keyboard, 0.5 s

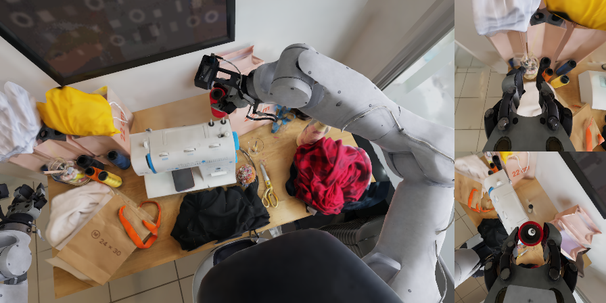R -26 553 338, -64 73 24, 29 -6 96, 46. L -609 743 124, -25 49 84, 96 -1 29, 21. Camera 1015, 0 95 32, 100 0 0

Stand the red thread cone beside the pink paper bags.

R> d56 f9 w13 e6 x46
